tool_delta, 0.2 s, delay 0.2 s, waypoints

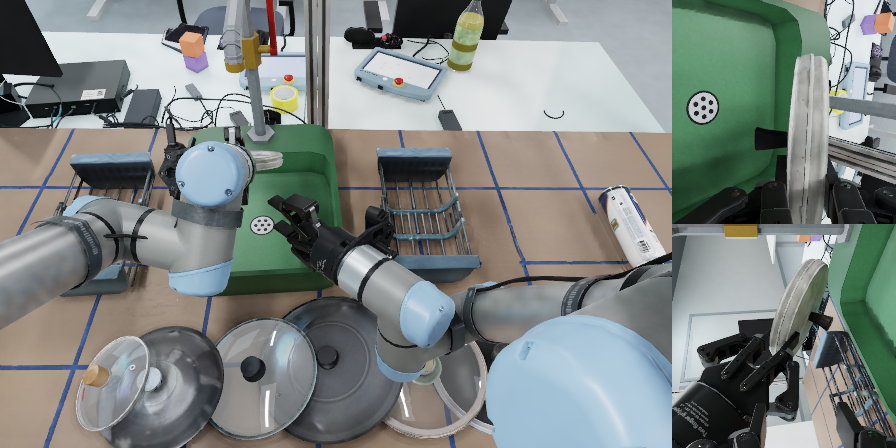R -80 567 462, -70 17 69, 9 98 -15, 50. L -159 581 590, -7 67 74, -8 -74 67, 23. Camera 869, 2 79 62, 100 -3 0

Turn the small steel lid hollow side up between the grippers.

R500500500499501500499 L504501442575520464477
